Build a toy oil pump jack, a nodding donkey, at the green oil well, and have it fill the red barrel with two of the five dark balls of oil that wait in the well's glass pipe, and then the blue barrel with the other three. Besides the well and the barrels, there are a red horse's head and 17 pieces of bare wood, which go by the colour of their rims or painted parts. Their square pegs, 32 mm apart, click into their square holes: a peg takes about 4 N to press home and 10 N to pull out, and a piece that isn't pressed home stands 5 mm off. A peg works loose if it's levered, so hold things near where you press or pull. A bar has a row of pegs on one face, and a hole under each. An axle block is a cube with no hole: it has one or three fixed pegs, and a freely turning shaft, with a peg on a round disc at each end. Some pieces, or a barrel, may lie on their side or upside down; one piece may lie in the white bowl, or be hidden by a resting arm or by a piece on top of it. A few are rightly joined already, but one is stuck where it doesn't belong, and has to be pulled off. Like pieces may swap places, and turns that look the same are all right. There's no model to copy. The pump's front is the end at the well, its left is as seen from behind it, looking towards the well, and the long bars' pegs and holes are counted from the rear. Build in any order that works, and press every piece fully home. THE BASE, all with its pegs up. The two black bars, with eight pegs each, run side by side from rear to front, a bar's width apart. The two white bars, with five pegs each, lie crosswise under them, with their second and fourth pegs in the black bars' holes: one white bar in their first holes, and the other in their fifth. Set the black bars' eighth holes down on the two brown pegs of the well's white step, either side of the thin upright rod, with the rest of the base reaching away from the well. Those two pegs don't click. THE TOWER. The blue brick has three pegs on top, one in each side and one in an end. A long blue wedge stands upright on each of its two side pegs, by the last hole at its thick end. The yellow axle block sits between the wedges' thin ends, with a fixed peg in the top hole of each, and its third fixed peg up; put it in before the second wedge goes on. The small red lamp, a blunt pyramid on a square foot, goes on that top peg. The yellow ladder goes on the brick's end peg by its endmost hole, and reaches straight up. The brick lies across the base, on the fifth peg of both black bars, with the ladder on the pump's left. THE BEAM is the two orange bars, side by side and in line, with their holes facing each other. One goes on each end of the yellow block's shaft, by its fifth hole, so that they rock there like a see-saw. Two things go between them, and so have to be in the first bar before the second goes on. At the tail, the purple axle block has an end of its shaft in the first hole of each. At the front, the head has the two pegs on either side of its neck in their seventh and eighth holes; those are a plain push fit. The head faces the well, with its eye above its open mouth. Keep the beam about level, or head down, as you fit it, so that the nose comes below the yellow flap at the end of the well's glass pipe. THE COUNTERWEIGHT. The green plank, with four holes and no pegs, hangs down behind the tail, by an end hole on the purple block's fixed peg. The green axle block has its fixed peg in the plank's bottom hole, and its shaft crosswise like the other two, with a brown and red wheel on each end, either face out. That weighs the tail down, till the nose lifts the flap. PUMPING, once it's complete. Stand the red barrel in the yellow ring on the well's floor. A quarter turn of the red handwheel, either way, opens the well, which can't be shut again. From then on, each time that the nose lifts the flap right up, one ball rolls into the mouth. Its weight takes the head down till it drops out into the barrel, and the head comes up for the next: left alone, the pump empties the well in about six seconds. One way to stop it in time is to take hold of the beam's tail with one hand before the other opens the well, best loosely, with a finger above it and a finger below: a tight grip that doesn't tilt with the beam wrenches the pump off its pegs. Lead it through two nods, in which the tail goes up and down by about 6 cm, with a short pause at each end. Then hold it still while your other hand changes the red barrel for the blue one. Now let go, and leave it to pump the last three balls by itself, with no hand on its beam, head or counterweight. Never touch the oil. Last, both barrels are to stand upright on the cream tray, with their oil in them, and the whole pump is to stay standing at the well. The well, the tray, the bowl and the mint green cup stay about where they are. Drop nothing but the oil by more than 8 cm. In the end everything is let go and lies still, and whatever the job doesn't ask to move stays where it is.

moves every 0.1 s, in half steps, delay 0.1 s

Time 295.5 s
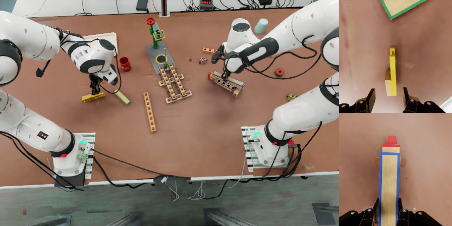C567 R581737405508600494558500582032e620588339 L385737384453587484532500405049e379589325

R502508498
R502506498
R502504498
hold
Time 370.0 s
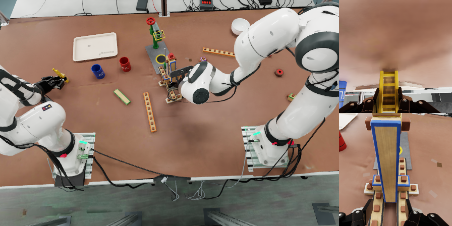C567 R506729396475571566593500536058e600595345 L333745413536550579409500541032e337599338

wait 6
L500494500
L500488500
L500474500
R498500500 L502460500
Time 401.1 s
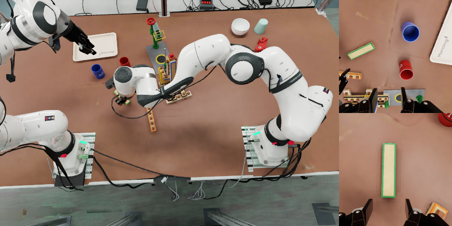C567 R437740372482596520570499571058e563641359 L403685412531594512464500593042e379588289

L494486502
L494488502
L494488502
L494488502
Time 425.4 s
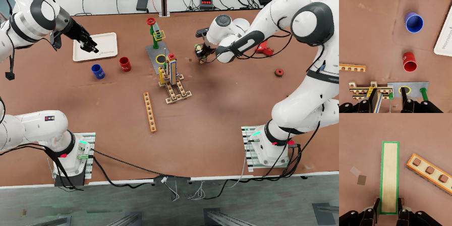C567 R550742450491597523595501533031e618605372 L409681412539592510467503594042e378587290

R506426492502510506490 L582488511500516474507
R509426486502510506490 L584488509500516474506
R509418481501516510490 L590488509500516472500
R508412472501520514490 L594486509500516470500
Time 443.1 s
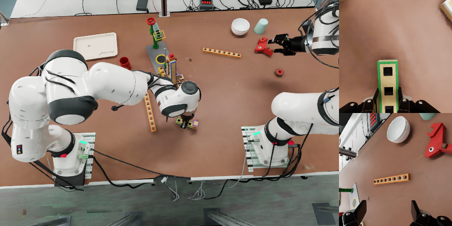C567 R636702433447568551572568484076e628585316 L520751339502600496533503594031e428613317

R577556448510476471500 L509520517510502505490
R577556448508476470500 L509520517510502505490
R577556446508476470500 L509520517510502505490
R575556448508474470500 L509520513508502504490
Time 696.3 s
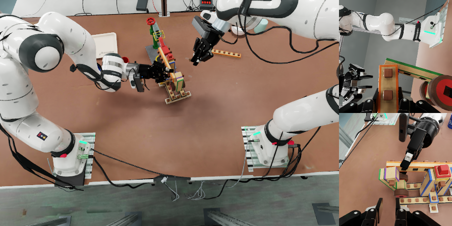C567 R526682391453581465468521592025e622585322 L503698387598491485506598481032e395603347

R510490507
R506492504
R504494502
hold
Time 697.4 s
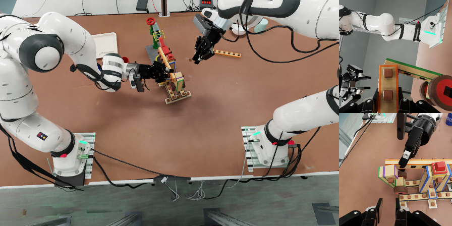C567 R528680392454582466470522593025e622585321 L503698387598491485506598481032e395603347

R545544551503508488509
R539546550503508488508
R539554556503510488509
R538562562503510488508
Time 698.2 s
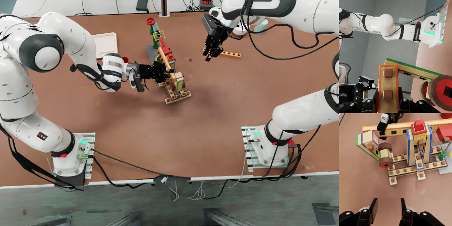C567 R544691406464589473481521596046e622586327 L503698386598491485506598481032e395603347

R540568574503510488508
R540568574505510488508
R538566576505510488508
R537566578505510488500
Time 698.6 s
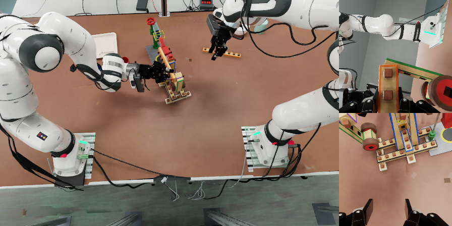C567 R553699415470593477489520597057e622586333 L503698387598491485506598481032e395603347

R537568578505510488500
R535568578505512490500
R535570578505512490500
R537570578505510490500
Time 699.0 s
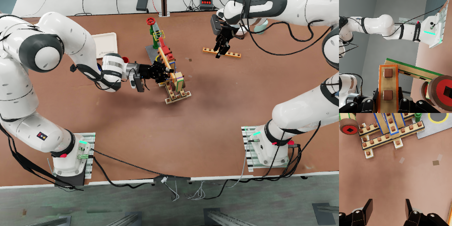C567 R561706424476595482496517598058e622588339 L503698387598491485506598481032e395603347

R538570576505510488500
R537570578507510488500
R537572578507512490500
R538572576507510490500
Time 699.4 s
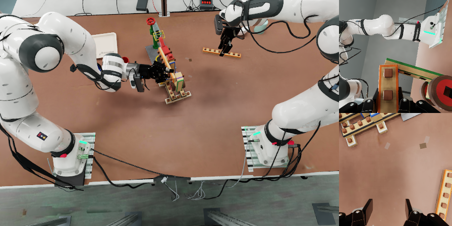C567 R570714434482597486503514599058e622590347 L503698387598491485506598481032e395603347

R540572576507510490500
R540574576507510490500
R538574576507510490500
R538574576507510490500
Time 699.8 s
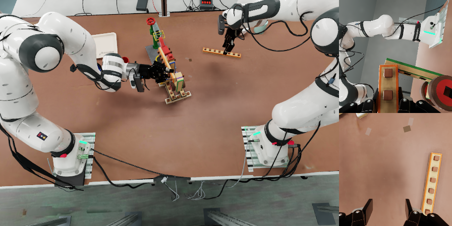C567 R578721443488599491510510599058e622593354 L503698387598491485506598481032e395603347

R539576578507510488500
R538574576507510490500
R521562557506508494500
R515558551506506494500
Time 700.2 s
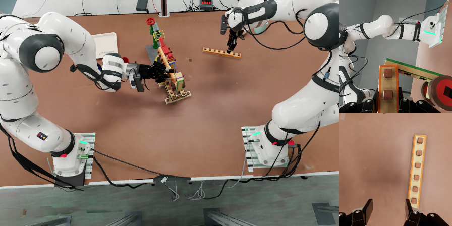C567 R587728453493600495516506598058e622597361 L503698387598491485506598481032e395603347

R511552545506504494500
R512548543506504494500
R508546541504504494500
R504544536504502496500
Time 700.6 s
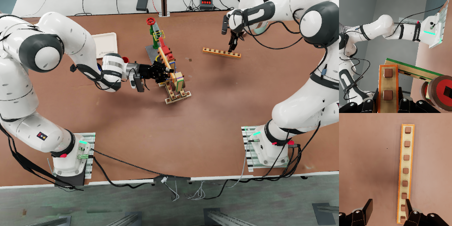C567 R591732458496600497520503598058e622599365 L503698387598491485506598481032e395603347

R498542532
R496540528504500498500
R496540526
R497538524504500496500
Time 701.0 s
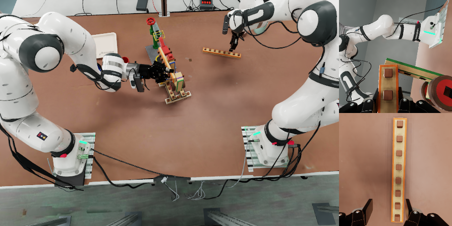C567 R594734461498600498522502598058e622601368 L503698387598491485506598481032e395603347

R497538524
R495538522
R491534519
R489532515
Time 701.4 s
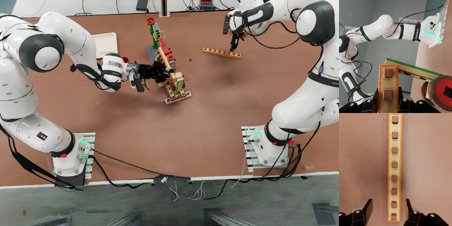C567 R595736463499600499522501597058e622602369 L503698387598491485506598481032e395603347

R487530513
R485528511
R485528511
R485528511
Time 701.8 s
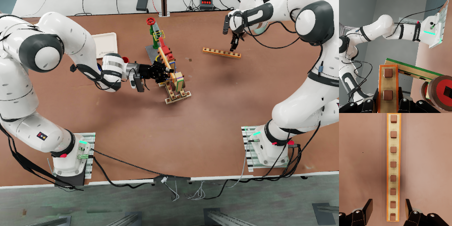C567 R596736463499600499523501597058e622602370 L503698387598491485506598481032e395603347

R487526509
R492520508
R498510506
hold
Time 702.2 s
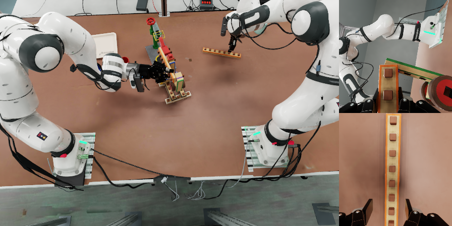C567 R594740464499600500521500598058e621604372 L503698387598491485506598481032e395603347

R502494502
R502492498
R500494496
R500494494
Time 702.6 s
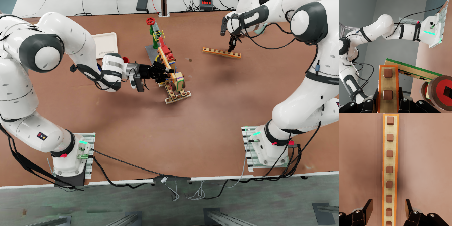C567 R594740465499600500522500598058e621605373 L503698387598491485506598481032e395603347

R500496494
R500496494
R500496494
R500496494
R500496494
R502502494
R502508494
R502524494
R504540494
R502552496
R502558502
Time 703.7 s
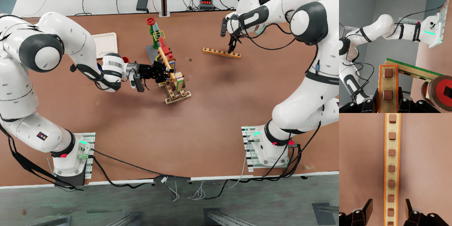C567 R594742464500600500521500598058e621605373 L503698387598491485506598481032e395603347

R502558506
R501552510
R501544510
R501538512
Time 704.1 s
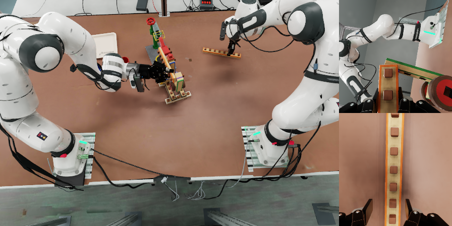C567 R594748463500600499521501598058e620607375 L503698387598491485506598481032e395603347

R501534512
R501532514
R501534514
R499532514
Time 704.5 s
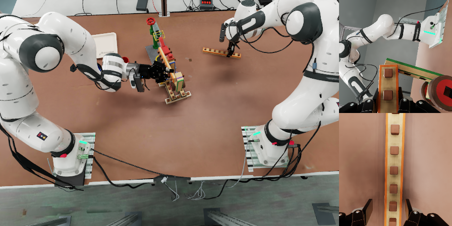C567 R594750463500600499521501598058e620608376 L503698387598491485506598481032e395603347

R499528514
R499524514
R499520514
R499518516
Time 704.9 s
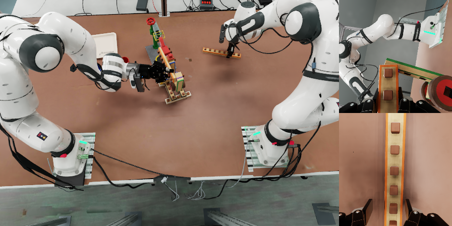C567 R594752463499600499521501598058e620609377 L503698387598491485506598481032e395603347

R499516514
R499514510
R500508506
hold
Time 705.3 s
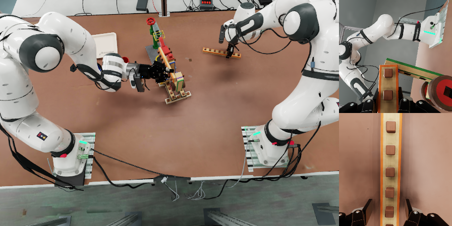C567 R594754464499600500521500598058e620611379 L503698387598491485506598481032e395603347

hold
R500494500
R500496498
R500496496
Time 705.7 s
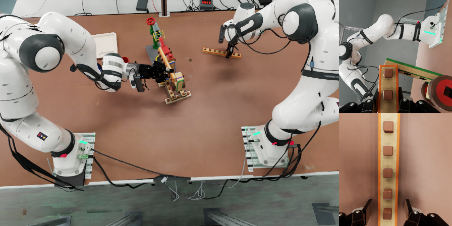C567 R594755465499600500522500598058e620612379 L503698387598491485506598481032e395603347

R500496496
R500496496
R500496496
R500496496
R502496496
R502496496500502498460
R502496496500502498460
R502496496500500498460
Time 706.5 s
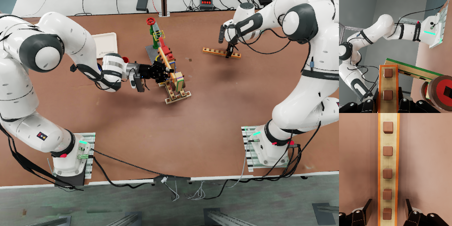C567 R594755465499600500522500598050e620612379 L503698387598491485506598481032e395603347

R500496496500500500460
R502496496500500500469
R502496496500500500469
R502496496500500500469
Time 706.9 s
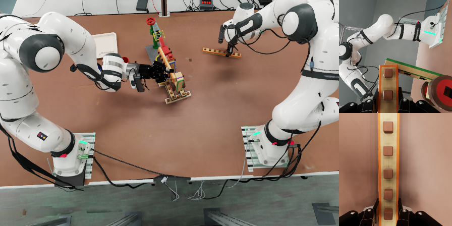C567 R594755465500600500522500598032e619611379 L503698387598491485506598481032e395603347

R502496496
R500496496
R500498496
hold
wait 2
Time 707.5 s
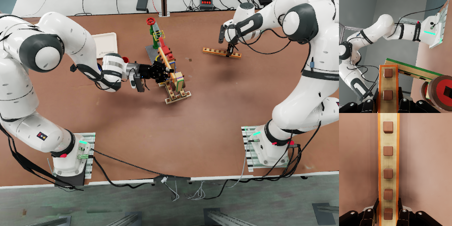C567 R594754465500600500522500598032e619611379 L503698387598491485506598481032e395603347

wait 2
R500492502
R500484500
R500464500
R500448496
R493432488496504506490
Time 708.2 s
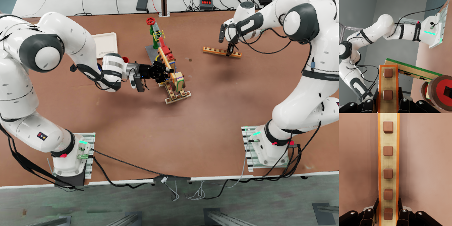C567 R594752465500600501522499598032e620610378 L503698387598491485506598481032e395603347

R483422477493508510490
R462422464489516521490
R445424453486524529490
R433428444484528537490
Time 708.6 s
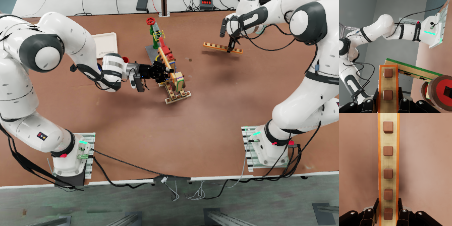C567 R592741463496600499527502596032e621605372 L503698387598491485506598481032e395603347

R429430440482530539490
R429432440480530541490
R429430440478528541490
R427430444476528541490
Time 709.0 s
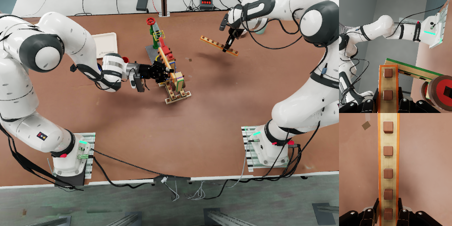C567 R581731455478597492541516590032e623599366 L503698387598491485506598481032e395603347

R425428446476528541490
R425426448476528541490
R425426448474526541490
R425424448474526541490
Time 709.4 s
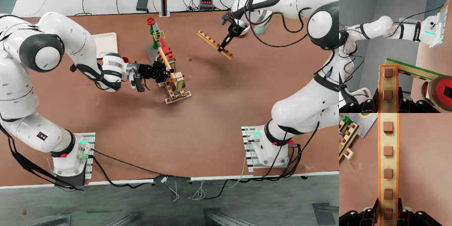C567 R571722446460590485549535579032e625596360 L503698387598491485506598481032e395603347

R423424449472528538490
R423426451470528538490
R423428451468528538490
R423434453466526536490
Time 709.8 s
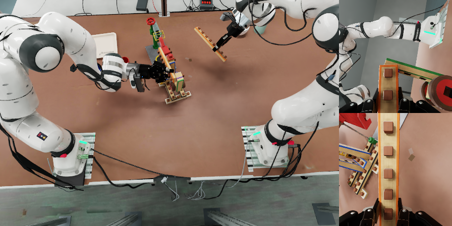C567 R560712437443579478551555566032e625593356 L503698387598491485506598481032e395603347

R424440456466526536490
R424446458464526536490
R424450458464526536490
R424452458462524536490
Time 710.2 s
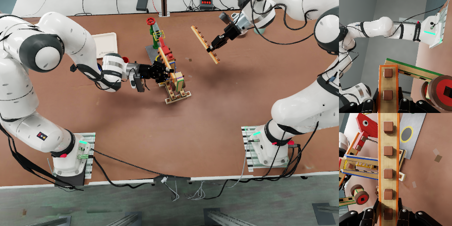C567 R549705428428564472548574548032e625592354 L503698387598491485506598481032e395603347

R424452460462522536490
R424450462462520536490
R424450464460520536490
R424452467458518536490
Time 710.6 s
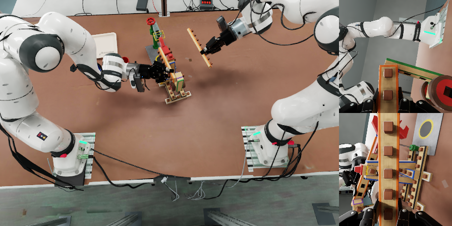C567 R539700419418547468539588527032e625592354 L503698387598491485506598481032e395603347

R424454469458518536490
R425458474458516534490
R431464482462514532490
R440468493468512528490
